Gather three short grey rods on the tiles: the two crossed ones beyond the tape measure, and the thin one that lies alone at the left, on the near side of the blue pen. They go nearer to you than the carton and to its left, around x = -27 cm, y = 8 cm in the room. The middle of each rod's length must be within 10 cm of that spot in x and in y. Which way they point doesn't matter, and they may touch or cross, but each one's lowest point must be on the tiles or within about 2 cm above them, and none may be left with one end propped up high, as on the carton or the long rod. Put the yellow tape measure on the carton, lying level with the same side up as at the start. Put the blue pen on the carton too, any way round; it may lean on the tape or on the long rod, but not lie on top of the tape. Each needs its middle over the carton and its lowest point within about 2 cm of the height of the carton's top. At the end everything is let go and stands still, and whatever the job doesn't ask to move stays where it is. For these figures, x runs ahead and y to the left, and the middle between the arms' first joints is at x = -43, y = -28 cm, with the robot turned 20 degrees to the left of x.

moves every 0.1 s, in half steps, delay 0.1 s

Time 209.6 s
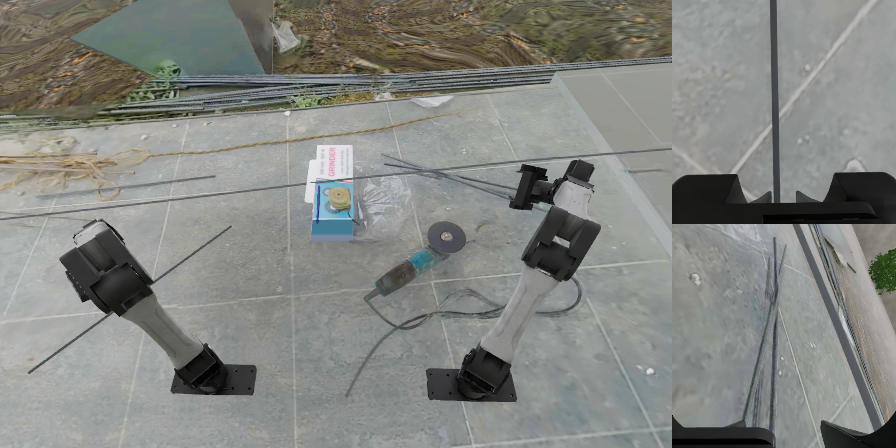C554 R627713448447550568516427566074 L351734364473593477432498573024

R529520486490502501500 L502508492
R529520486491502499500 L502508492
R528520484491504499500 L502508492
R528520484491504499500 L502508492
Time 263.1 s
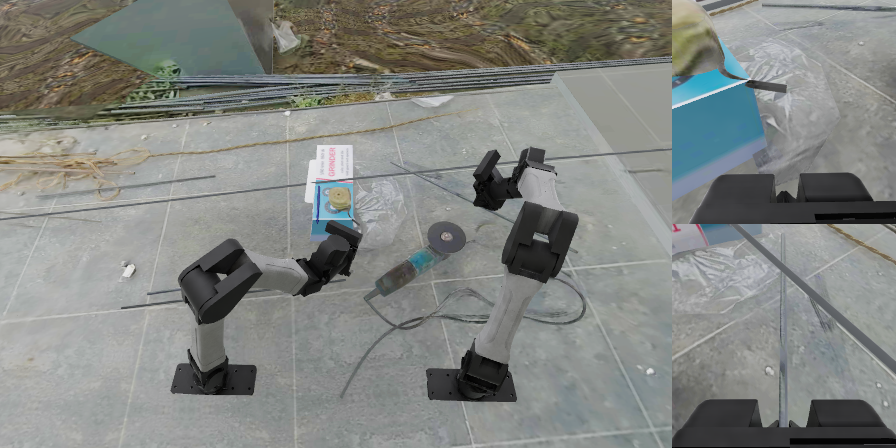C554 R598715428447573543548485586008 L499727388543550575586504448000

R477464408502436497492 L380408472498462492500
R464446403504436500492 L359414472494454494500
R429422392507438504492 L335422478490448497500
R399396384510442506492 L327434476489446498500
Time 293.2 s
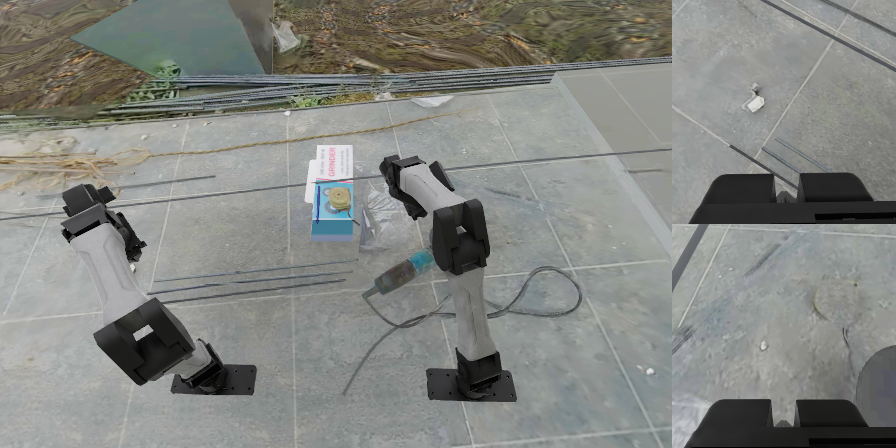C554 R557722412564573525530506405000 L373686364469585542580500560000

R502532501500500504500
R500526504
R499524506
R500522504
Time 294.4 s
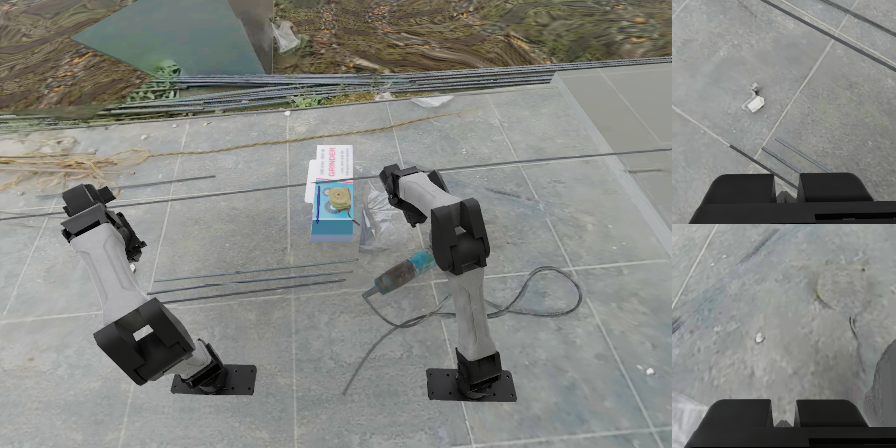C554 R556729413563573527530509405000 L373686364469585542580500560000

R484516523501490505500
R480516527503488506500
R476516530503488506500
R473518531502486508500
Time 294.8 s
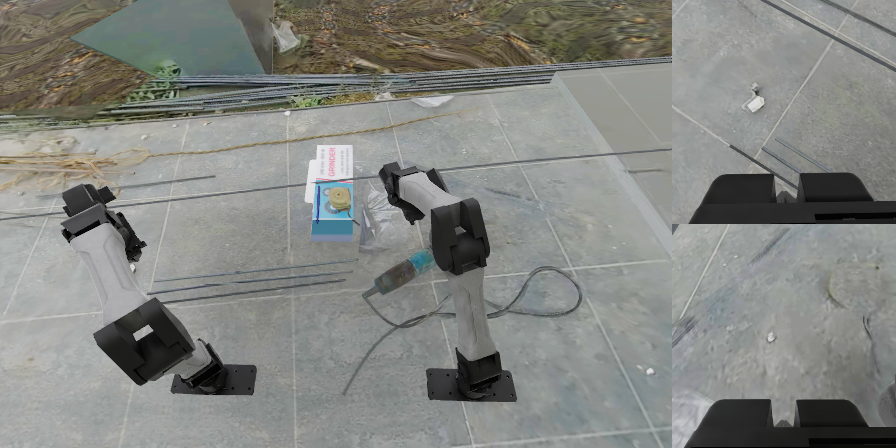C554 R555728417561572532533513407000 L373686364469585542580500560000

R470518531502486508500
R471518530500486507500
R473520526500488507500
R477520519498490508500
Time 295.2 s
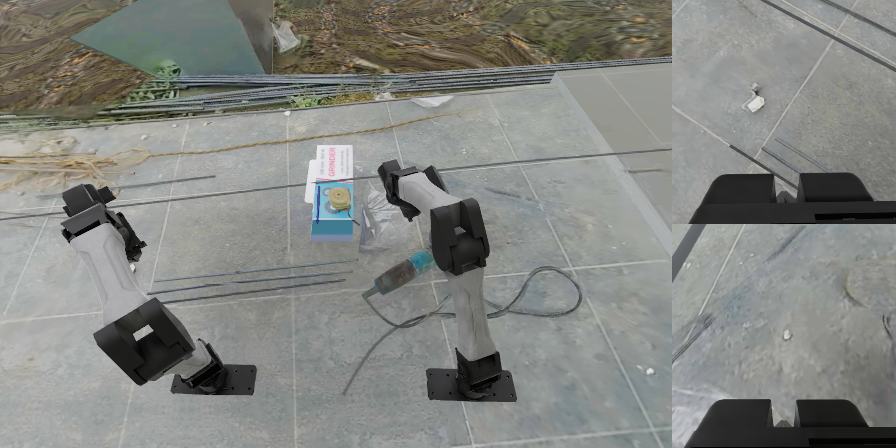C554 R553728421559572537537517409000 L373686364469585542580500560000

R480520514496492507500
R483522509494494506500
R484522507495494504500
R486522508495494504500
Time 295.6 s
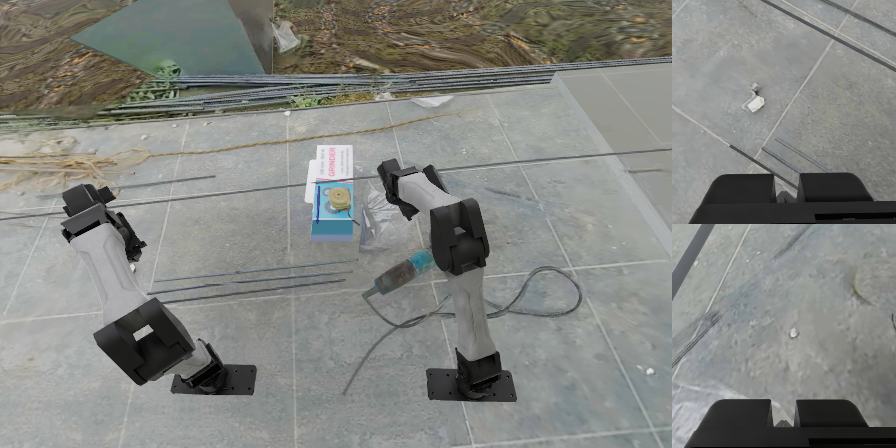C554 R553728421558572538538518409000 L373686364469585542580500560000

R486522508495494504500
R488518505495496504500
R491510504
R494500503
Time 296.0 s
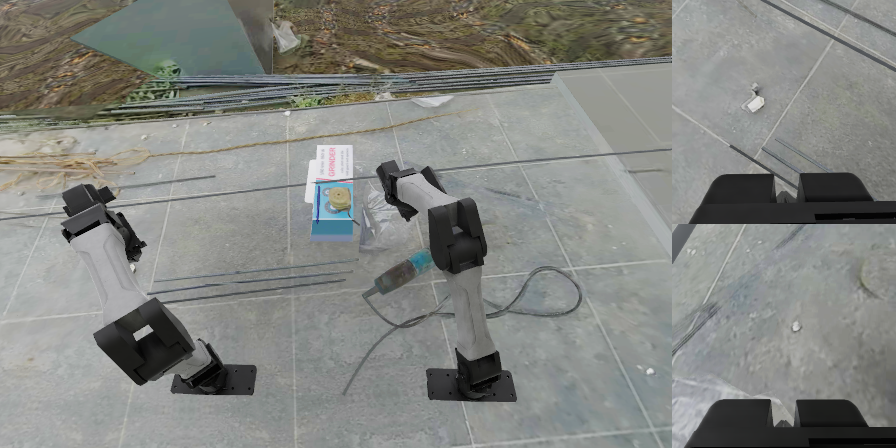C554 R551731422556574538539516410000 L373686364469585542580500560000

R498496503
hold
hold
hold
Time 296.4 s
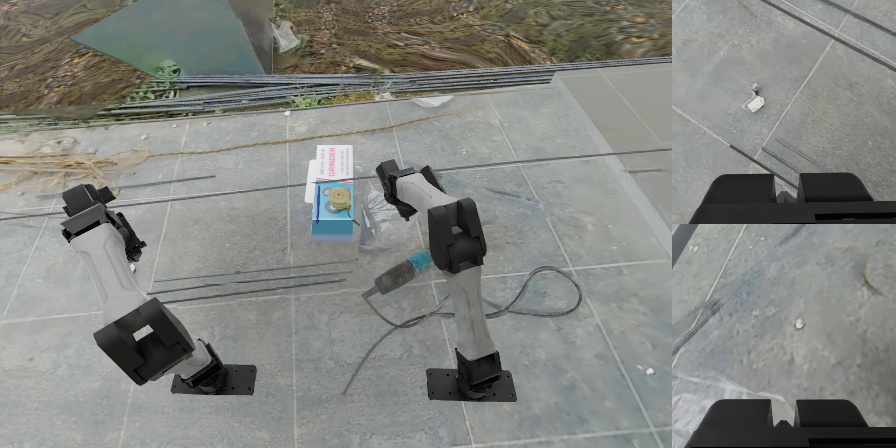C554 R551731422555574538540517410000 L373686364469585542580500560000

R502504501502498501500
R501506503
R496508507506494501500
R496508507507492500500
R491508511510490499500
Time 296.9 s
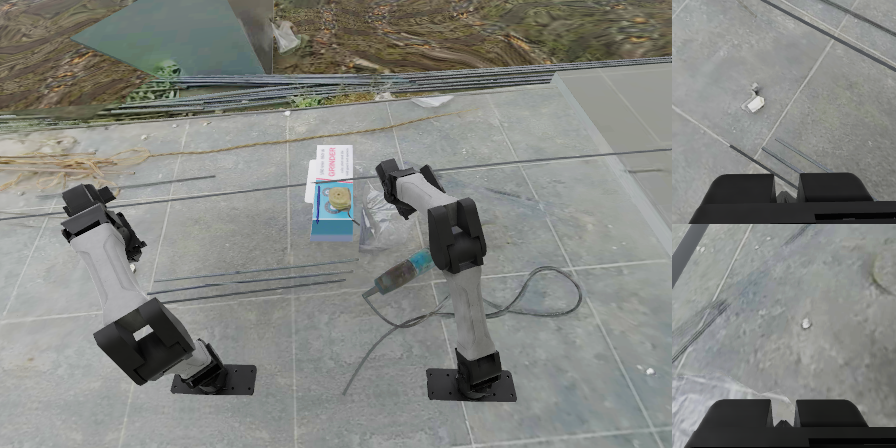C554 R550732424554573542542520411000 L373686364469585542580500560000

R486500517513488498500
R480500527518486501500
R473500535523486504500
R470498540526488508500
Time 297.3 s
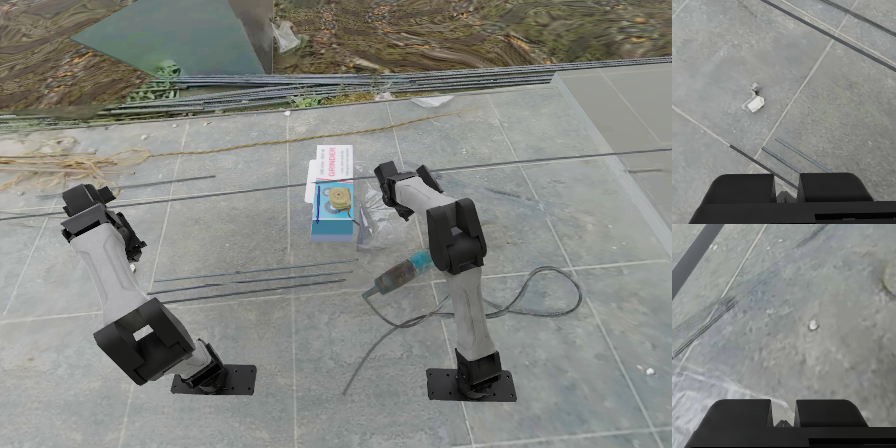C554 R550732425555570546549518415000 L373686364469585542580500560000

R471498543526490511500
R477498535522494510500
R486500520514496508500
R495502504507498504500
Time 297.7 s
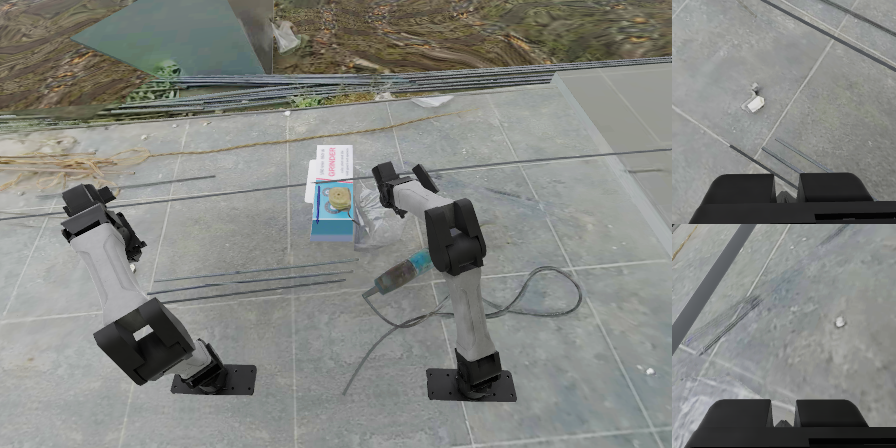C554 R546732431550567555551528419000 L373686364469585542580500560000

R501506494
R503508488
R504506486
R504504486
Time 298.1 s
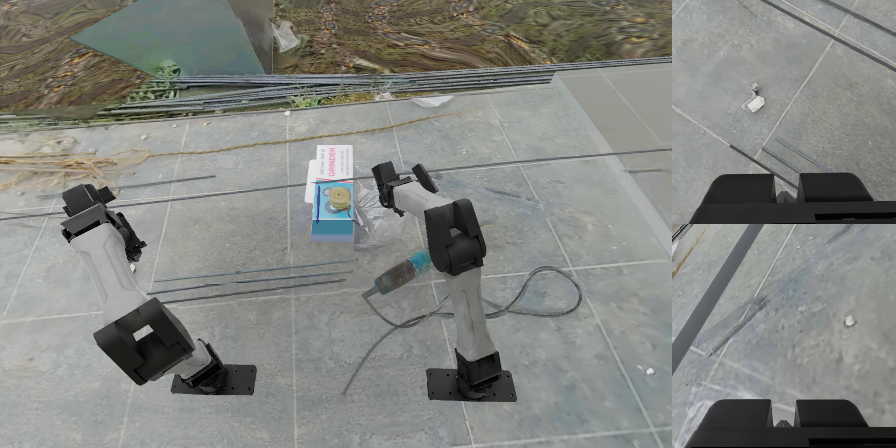C554 R546732432549565558551532420000 L373686364469585542580500560000

R503502488
R503502488
R503502488
R503502488494500499500
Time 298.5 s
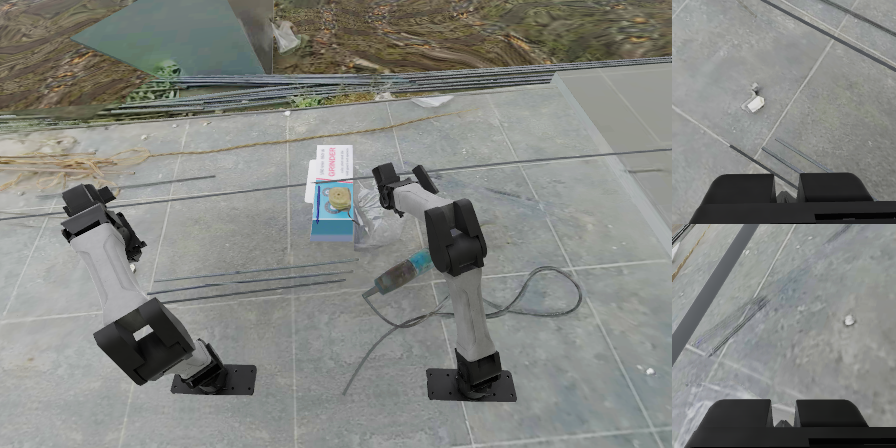C554 R546732432549565558551533421000 L373686364469585542580500560000

R503502488494500499500
R502502489494500499500
R510494487494500499540
R516484484494500499540
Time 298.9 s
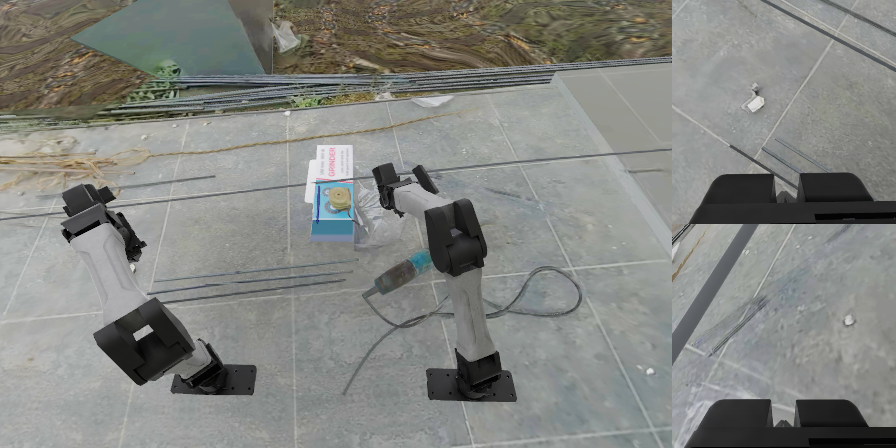C554 R546732432549565558551533421007 L373686364469585542580500560000

R522468478493496496540
R527456474495492493540
R507442483497478485528
R486424501502464480516
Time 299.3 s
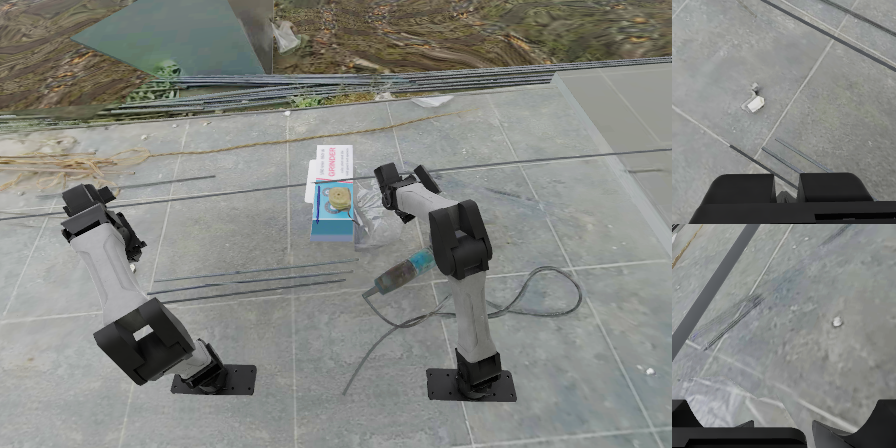C554 R547729426547568556556526422074 L373686364469585542580500560000

R470422520508452474500
R457428531513444473500
R453440542520442473500
R455448550527442474500
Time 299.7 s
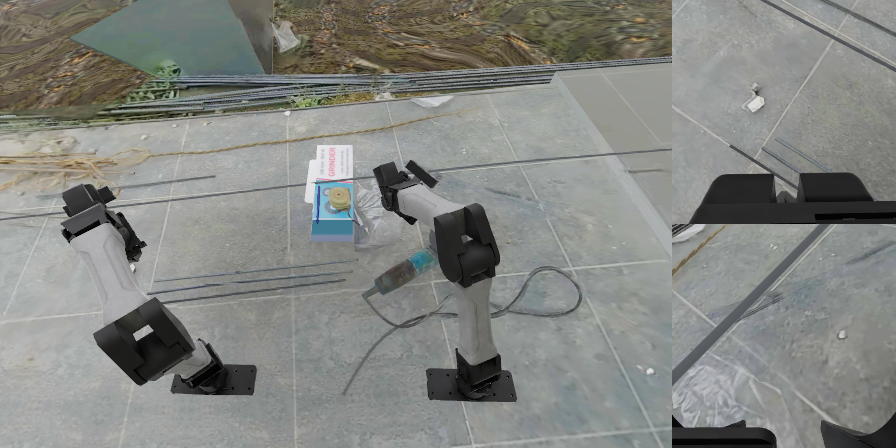C554 R545724424541567562575514435074 L373686364469585542580500560000

R465456556534442473500
R469456561539442476500
R472454565544448479500
R471450571547452483500
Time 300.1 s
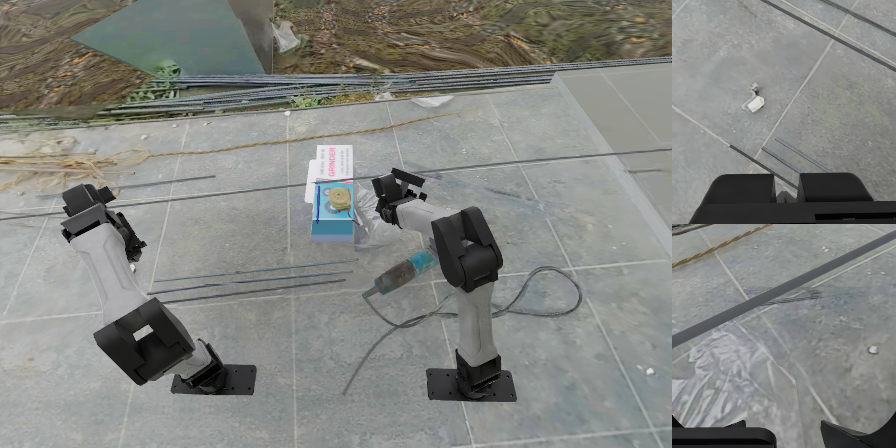C554 R543728424529562573592502462074 L373686364469585542580500560000

R474448573548460489500
R477450572547466495500
R482460568540476498500
R487472562535484499500
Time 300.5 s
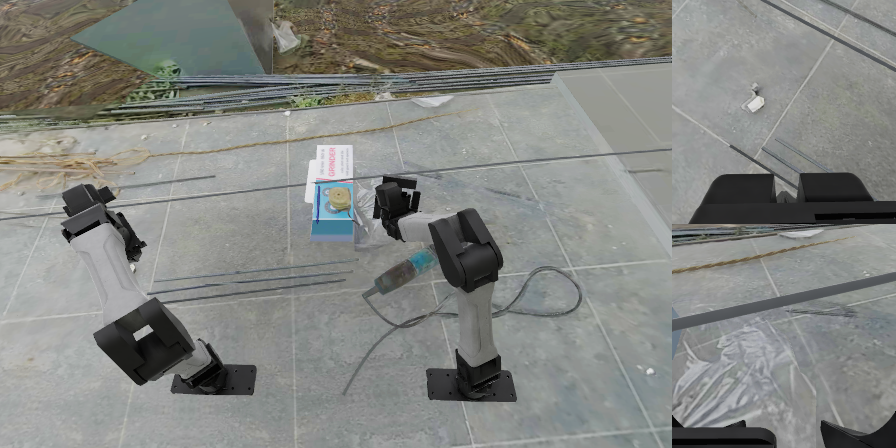C554 R539728429513551585599498486074 L373686364469585542580500560000

R495486557530494501500
R503504548522498501500
R509516537516502500500
R512516532513504501500
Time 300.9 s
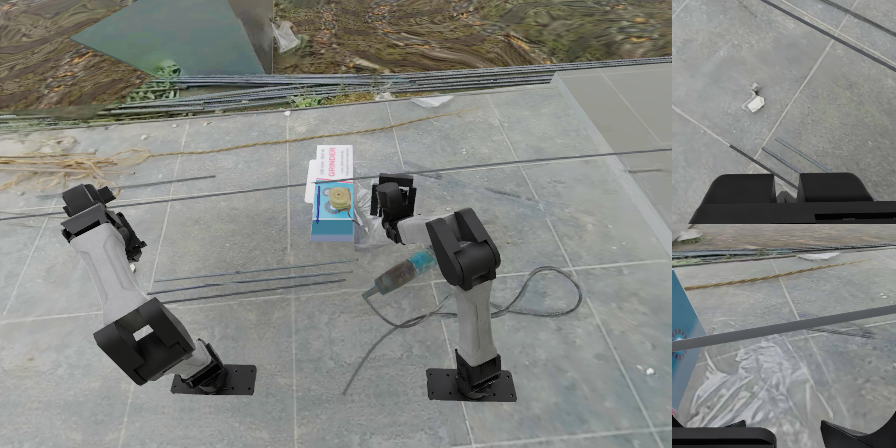C554 R537728433508545589600498492074 L373686364469585542580500560000

R513508533515506502500
R514506531514508504500
R514504531514508504500
R515506530514508504500
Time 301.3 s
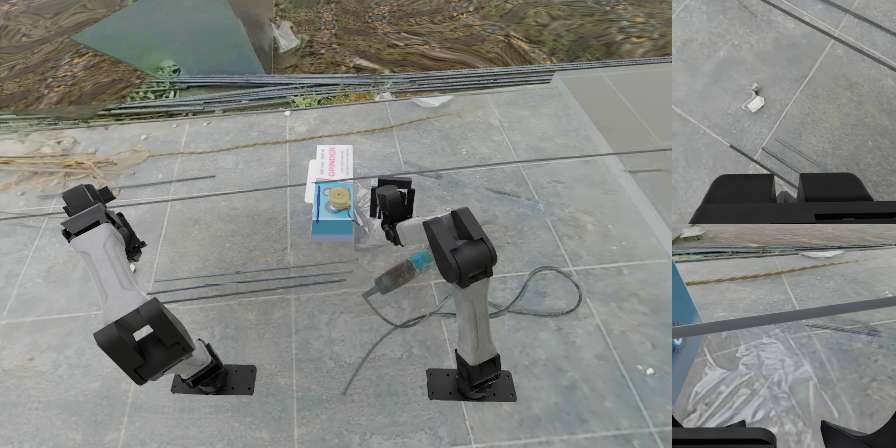C554 R537730433508545589600497492074 L373686364469585542580500560000

R515504530514508504500
R516500528512508503500
R516498528512508503500
R517498526512508503500
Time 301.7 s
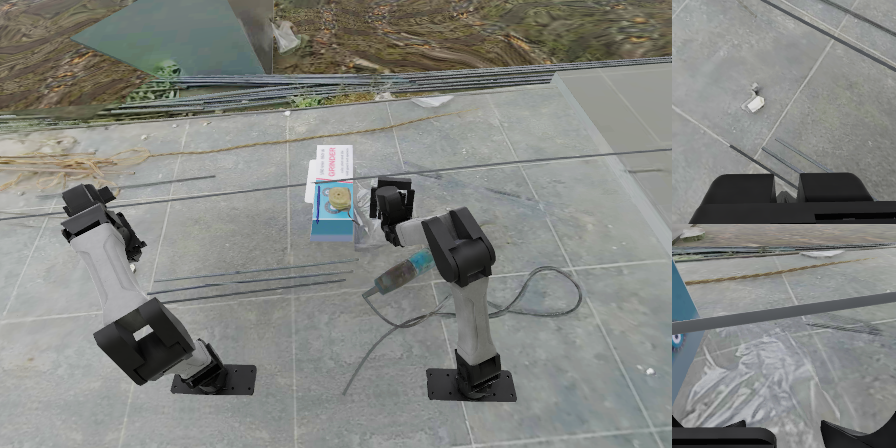C554 R537731434508544589600497492074 L373686364469585542580500560000

R516498528512508503500
R514496524511506504500
R511494520510506503500
R508496514506504501500
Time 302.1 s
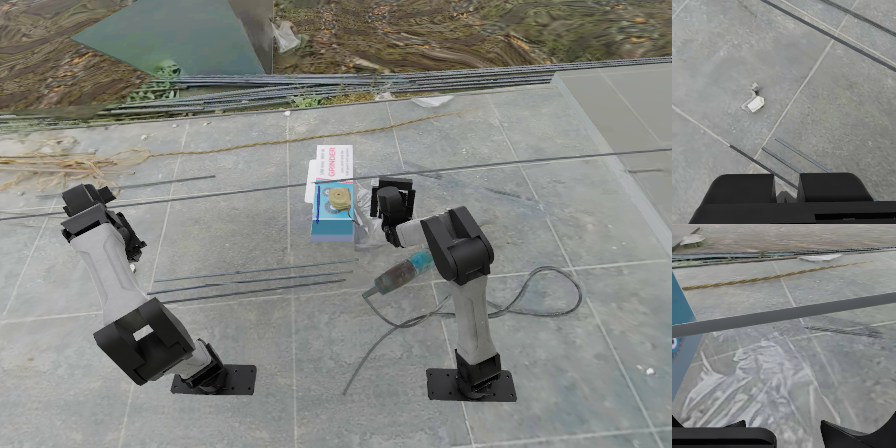C554 R538731436509541591600499491074 L373686364469585542580500560000

R505496507
R501496505
R501496503
R501496503
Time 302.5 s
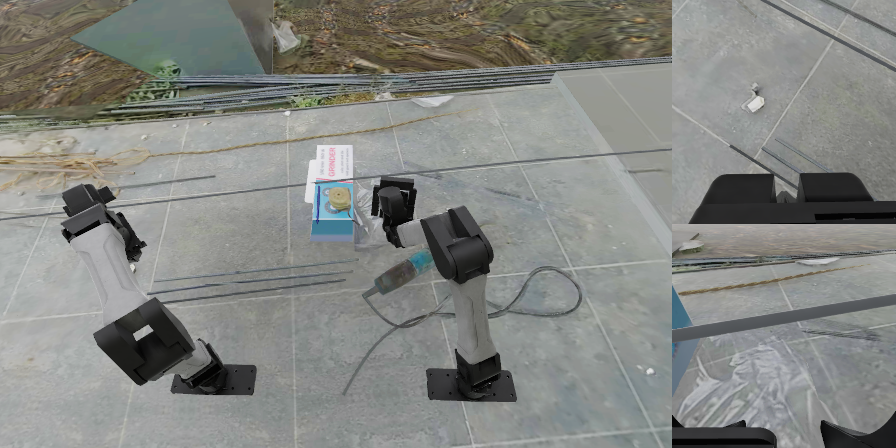C554 R538731437509540591600499491074 L373686364469585542580500560000

R501496503
R501496503
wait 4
R504498498500502500495
R509498496500500500495
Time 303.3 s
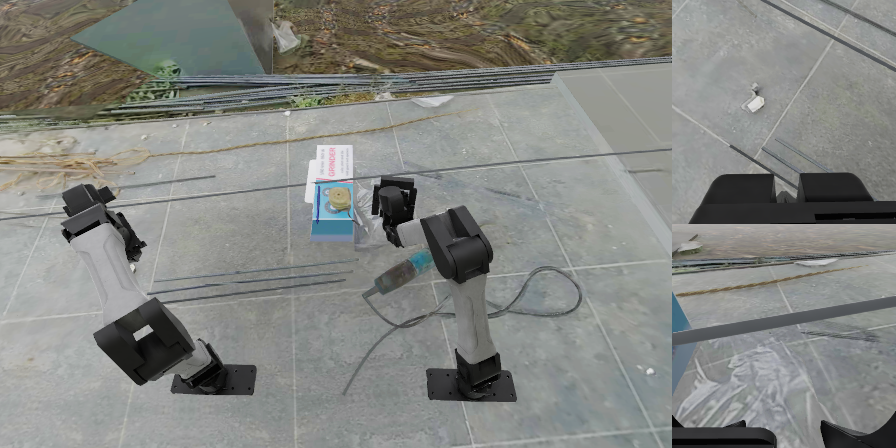C554 R539731437510539591599499490071 L373686364469585542580500560000

R511498497500500500495
R512500495500500500495
R510500494500498500495
R507500492499498502495
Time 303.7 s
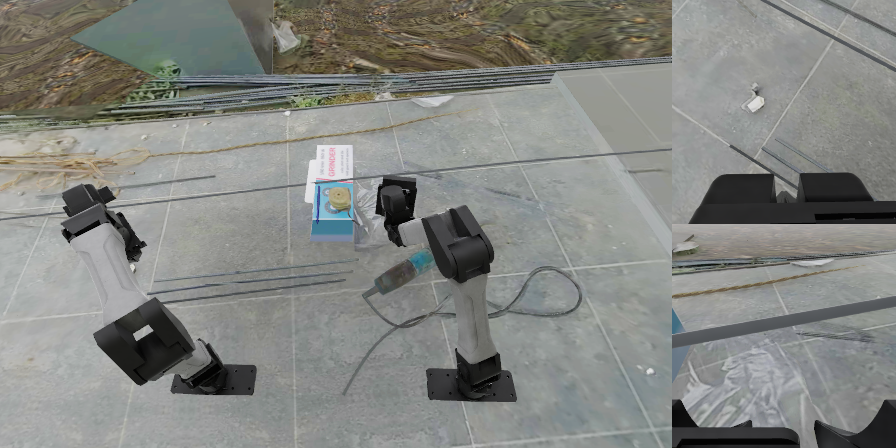C554 R541731437511539591599499488061 L373686364469585542580500560000

R506500490499498502495
R506500490499496502495
R507500488500496500495
R505500487500496500495
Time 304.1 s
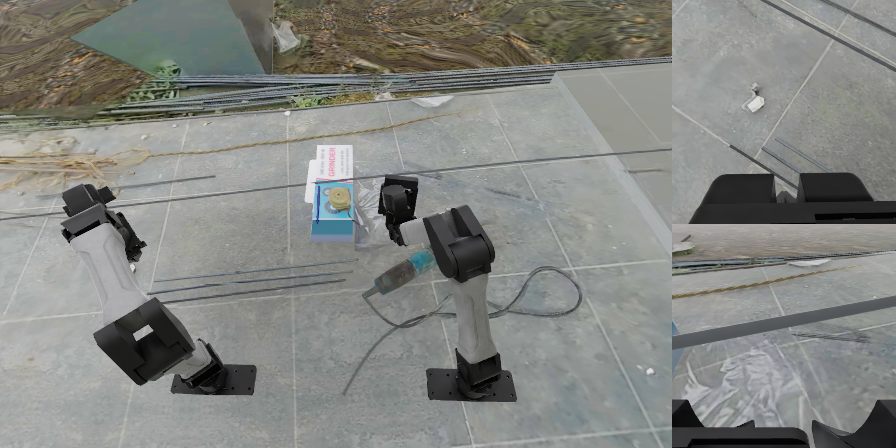C554 R542731438512539591599499487050 L373686364469585542580500560000

R504500486499494502495
R501498487499494502495
R499498486499494502495
R499498486499494502495
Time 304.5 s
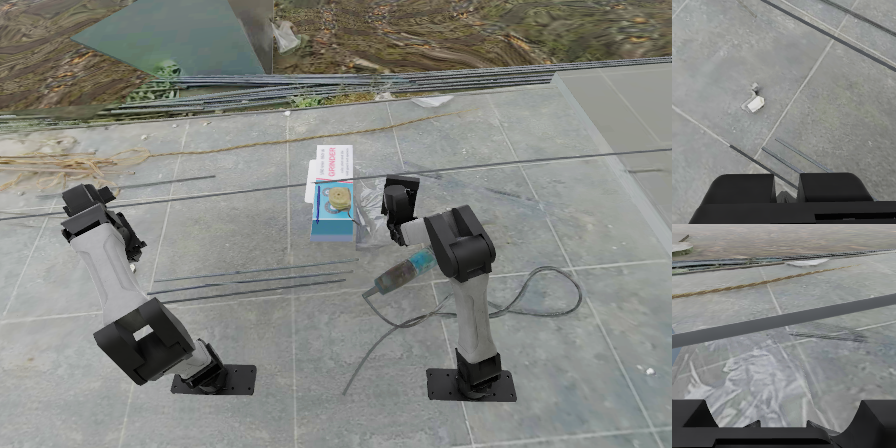C554 R543731438512539591599499487045 L373686364469585542580500560000

R499498486499494502495
R499498486499494502495
R501498487497494501495
R499498490497496498495
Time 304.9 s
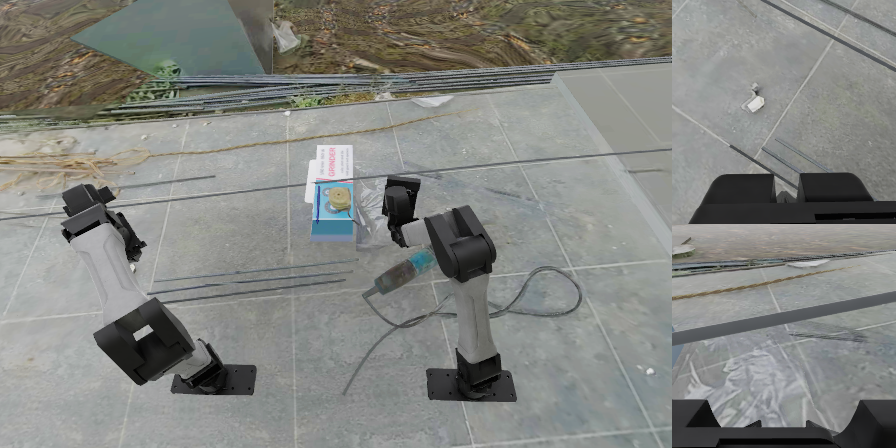C554 R543731437511538592599500488043 L373686364469585542580500560000

R497498494497496498495
R498498496498498499507
R498498496
R498498496
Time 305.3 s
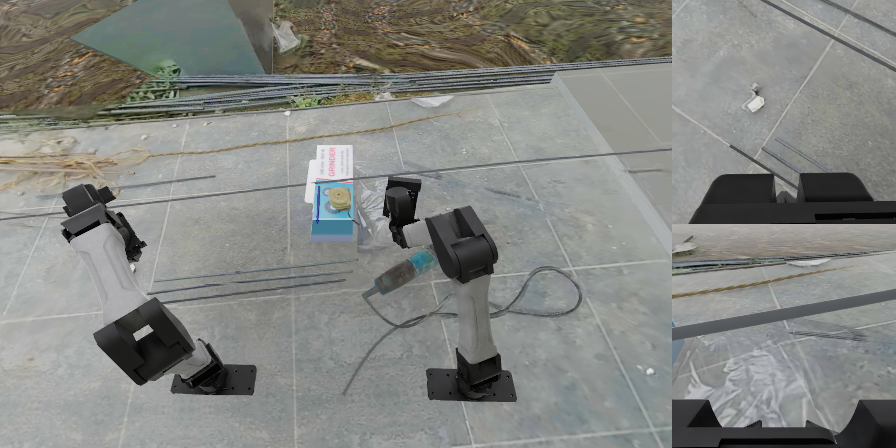C554 R544731436511539591599500489042 L373686364469585542580500560000

hold
hold
hold
hold
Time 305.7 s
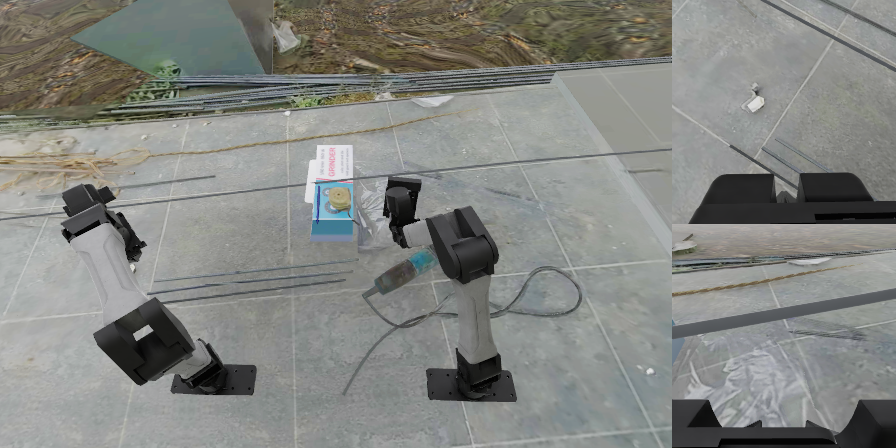C554 R544731436511540591599499489042 L373686364469585542580500560000

R498498503500504500500
R499498506500506500500
R501496510500512500500
R504494516500518500500
R507492520500524500500
R506492522502526501500
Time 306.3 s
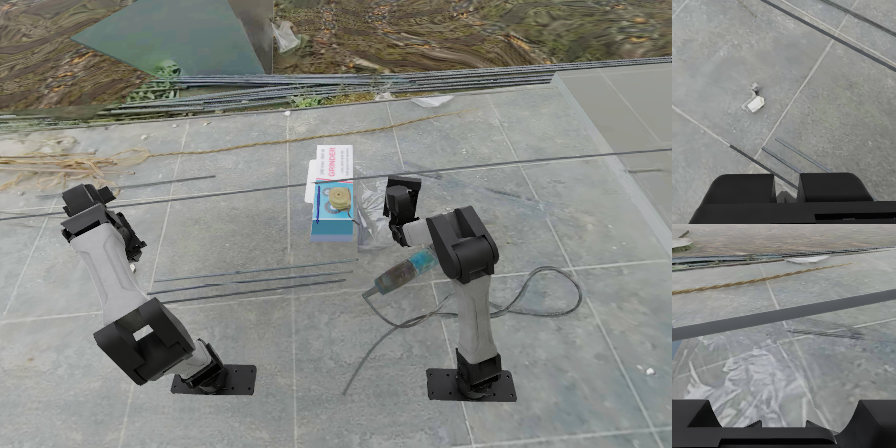C554 R545730436514541590599498485042 L373686364469585542580500560000

R502496520503524502500
R500502516503520502500
R499510513503516502500
R497512512504512500500
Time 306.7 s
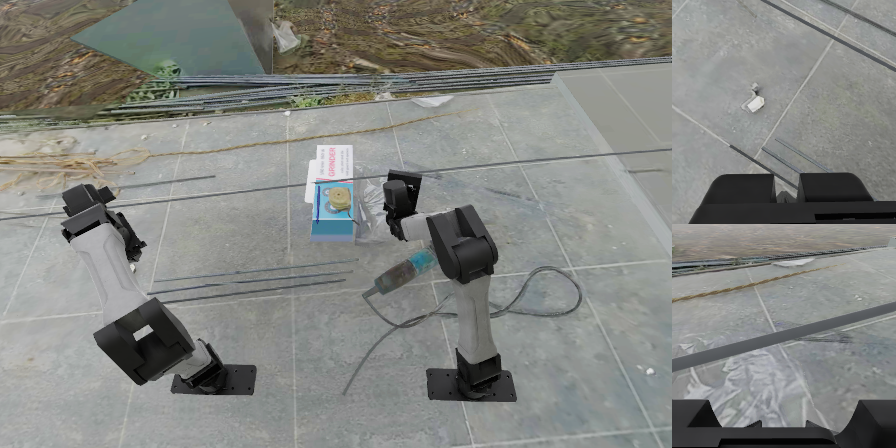C554 R545728437520541589598499478042 L373686364469585542580500560000

R495512513504510500500
R494512515504508500500
R492512514504508500500
R492512509503506502500
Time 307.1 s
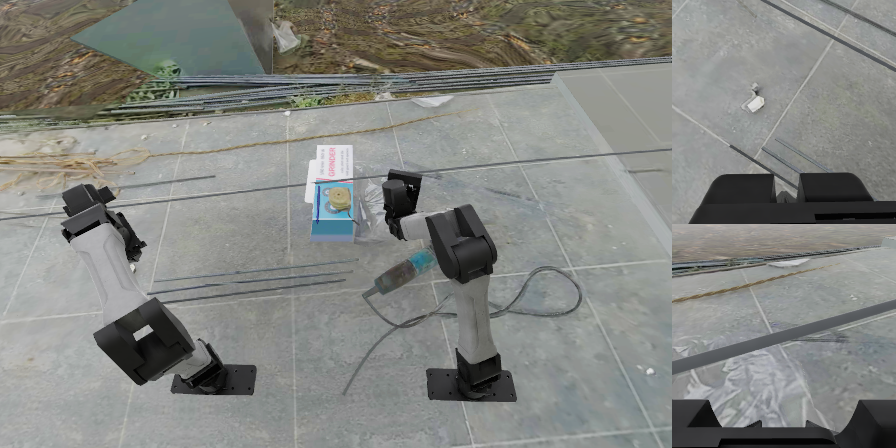C554 R545729438523541589597499476042 L373686364469585542580500560000

R497508505
R499500506
R500494507
R499492506
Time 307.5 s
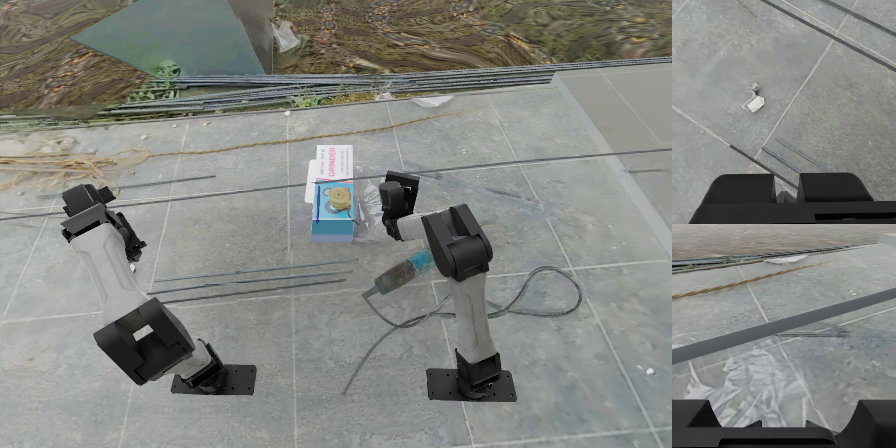C554 R545730438524541588597499474042 L373686364469585542580500560000

R500494504
R500496504
R498496503
R498496503
R498496503
hold
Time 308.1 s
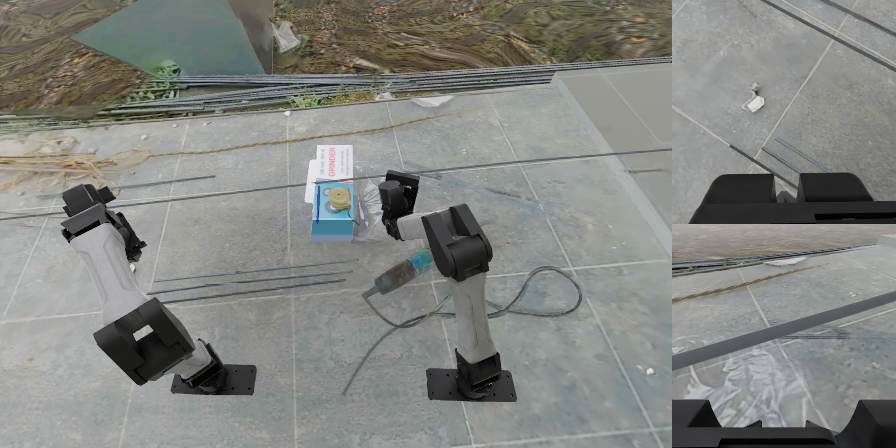C554 R545730438524540588596499474042 L373686364469585542580500560000

hold
hold
hold
hold
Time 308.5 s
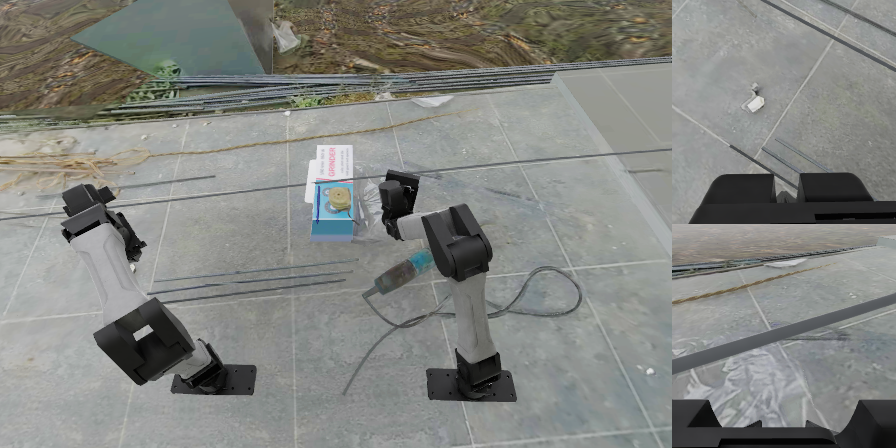C554 R545730439524540589596500474042 L373686364469585542580500560000

R500500500498500499514
R500500500498500499514
R500502500498500499508
R502506497
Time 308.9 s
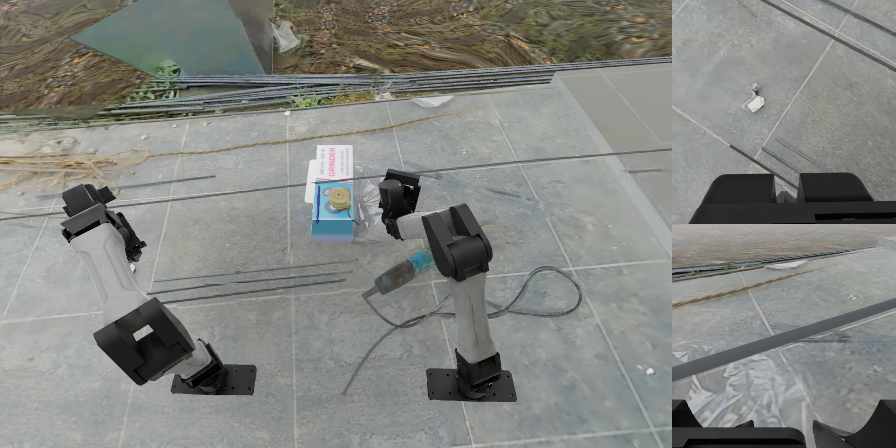C554 R544729439524539589596500474057 L373686364469585542580500560000

R503508495
R503508495
R503508495
R503506495
R503506495
R502506497
R503506495
R501496494
R502488492
R501470487
R497450482
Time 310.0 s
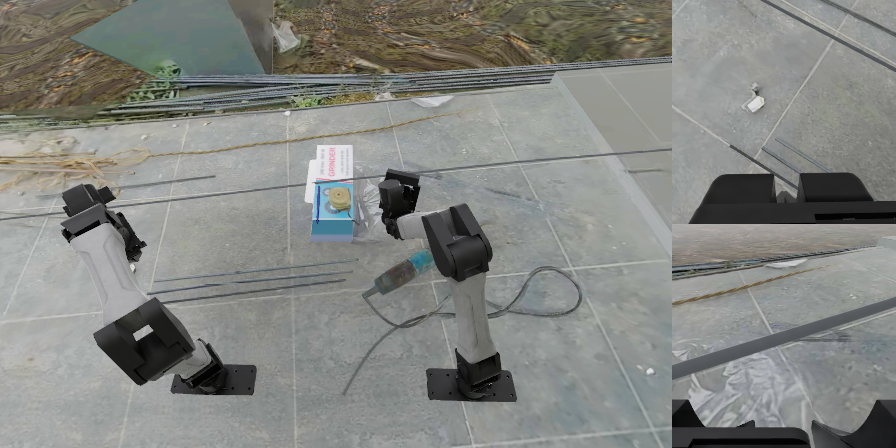C554 R545730439524541588596499474056 L373686364469585542580500560000

R490418469500498500500
R481386457502498501500
R470360452496494500500
R465356452487492499500
